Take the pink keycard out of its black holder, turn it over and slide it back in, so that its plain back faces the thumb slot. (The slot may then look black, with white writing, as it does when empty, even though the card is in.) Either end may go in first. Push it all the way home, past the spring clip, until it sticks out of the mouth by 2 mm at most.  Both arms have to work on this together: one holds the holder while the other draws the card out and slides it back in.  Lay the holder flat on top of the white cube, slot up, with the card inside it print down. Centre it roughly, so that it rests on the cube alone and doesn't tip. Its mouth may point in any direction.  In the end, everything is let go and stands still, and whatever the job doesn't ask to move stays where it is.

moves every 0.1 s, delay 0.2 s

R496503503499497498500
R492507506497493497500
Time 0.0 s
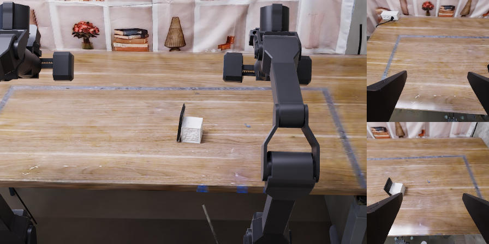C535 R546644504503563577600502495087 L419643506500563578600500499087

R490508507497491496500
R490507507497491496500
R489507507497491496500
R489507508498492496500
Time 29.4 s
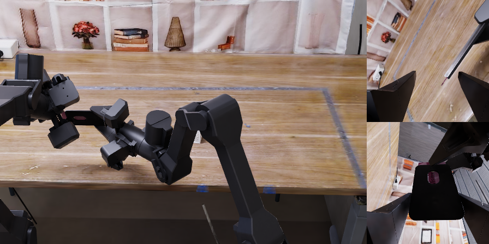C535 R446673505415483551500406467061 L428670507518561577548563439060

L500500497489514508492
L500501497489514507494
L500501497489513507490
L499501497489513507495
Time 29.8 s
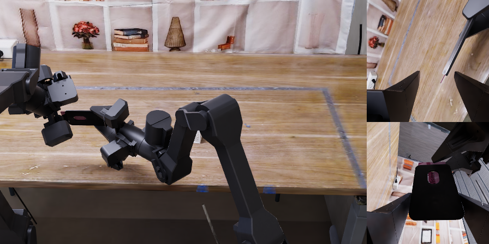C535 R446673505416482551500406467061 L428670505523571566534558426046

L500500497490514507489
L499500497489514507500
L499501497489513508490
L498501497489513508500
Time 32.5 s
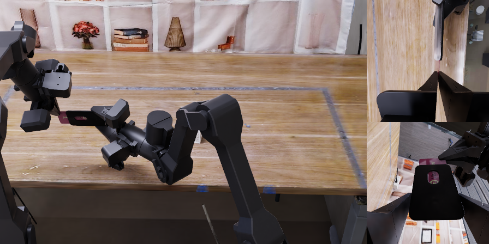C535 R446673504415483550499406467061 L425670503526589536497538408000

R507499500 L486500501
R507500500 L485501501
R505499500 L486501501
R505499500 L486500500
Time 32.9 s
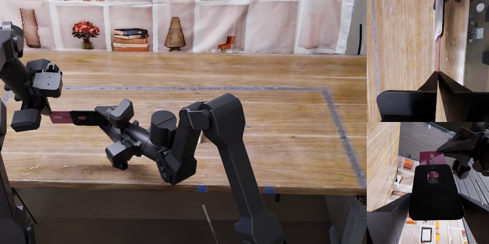C535 R449673504415483550499406466061 L419670503526589536497538408000

R507499500 L486500501
R507499500 L485500501
R506500500 L487501501
R503499500489498507490 L496497504502505502500
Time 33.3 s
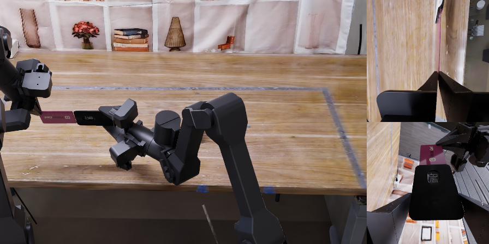C535 R451673505416483551499406466061 L413670504526589536498538408000

R501499499477495514490 L504493508504509503500
R500499499472493517490 L509492511505511504500
R500500500479495513490 L506495508503508503500
R500499500480496512490 L506495508503507503500
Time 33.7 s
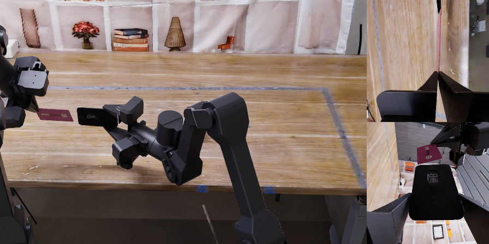C535 R452672504416482551512402486061 L412668506527589537489541410000

R500500500476495514490 L507493509504509504500
R500500500472494517490 L508492510505510505500
R500500500478495513490 L505494508504508504500
R500499500479495513490 L505494508504508503500
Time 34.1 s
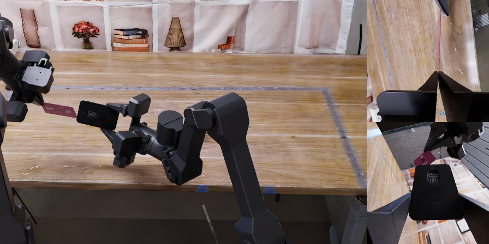C535 R452673504416482551531407519061 L415666509527588539476545414000

R500500500476495514490 L507493510505509504500
R500499500473494516490 L508492511505510504500
R500499500479495513490 L506494508504508503500
R500499500479495513490 L506493508505508503500
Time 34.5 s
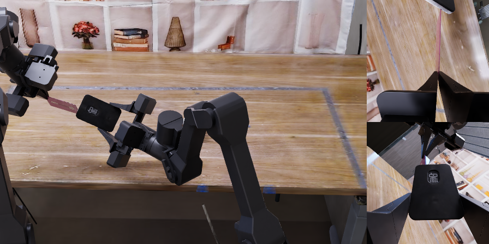C535 R452673504416482551545426549061 L418663513528587541464549420000

R500499500476495514490 L507493509505509504500
R501500501473494516490 L509492511505510505500
R500499500478495513490 L506494509504508504500
R501500500478495513490 L506494509504508504500
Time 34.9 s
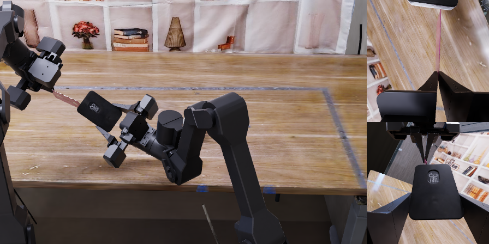C535 R452673504416483551553456572061 L421660516529586543452552429000

R500500500477495514490 L507493509505508504500
R500499500474494516490 L508492510505509504500
R500500500478495513490 L507493509504508503500
R500499500478495513490 L506493509505508504500
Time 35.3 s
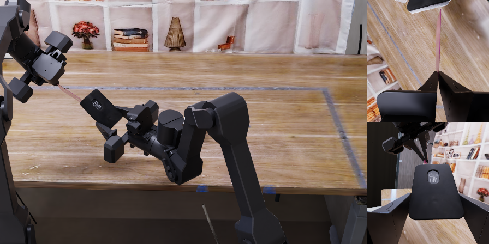C535 R452673504416482551553492585061 L424658520529585545442553438000

R500500501476495514490 L508493509505508504500
R500499500474494515490 L508492510505509504500
R501499500478495513490 L507493510505508504500
R500499500480496513490 L506494509505507504500
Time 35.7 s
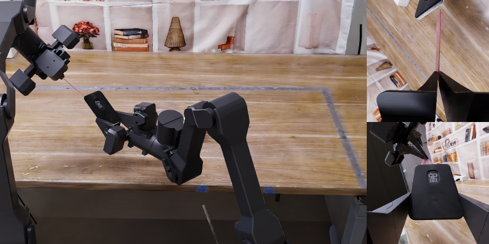C535 R452673504416483551545530584061 L426655524530583547433553449000

R500500500480496512490 L507494508504507504500
R500500500480496512490 L506493508504507504500
R500499500482496511490 L505494507504506503500
R500499501484496510490 L505496507504506503500
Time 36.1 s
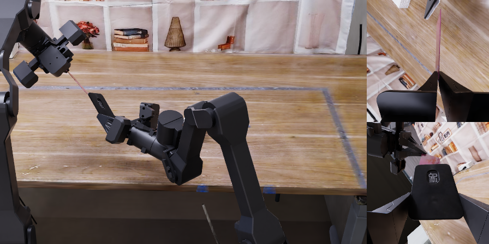C535 R452673504416483551532560573061 L429652527531582549425553460000

R500500500490497506490 L503497505502504502500
R501499500496499502490 L503497505502503502500
L503497504502503502500
L504498505502504502500
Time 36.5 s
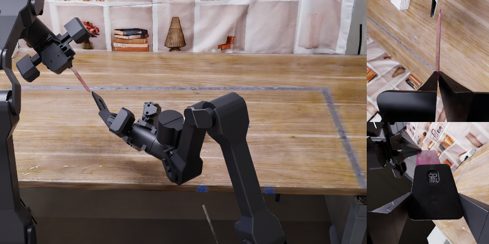C535 R452673504415483551521576562061 L431651530532581550420551468000

L503497504502504502500
L503497504502503502500
L502497504502502502500
L503498504502503501500
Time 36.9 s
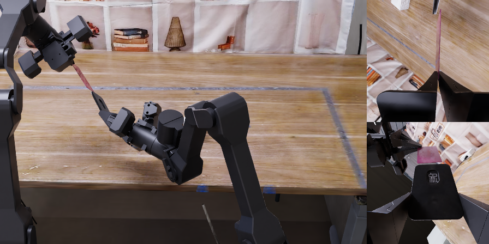C535 R452673504415483551521576561061 L432650531532580551418550473000

L503498503502503501500
L502497503502503502500
L502498504502502502500
L502498503
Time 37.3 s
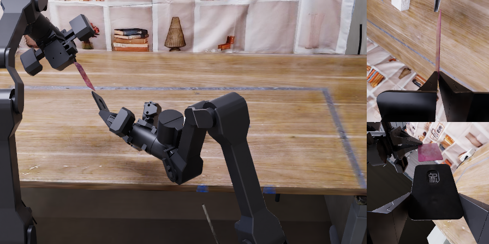C535 R452673504415483551521576561061 L433649533533579551416549477000

L502500500
L502502498
L502503497
L502503497
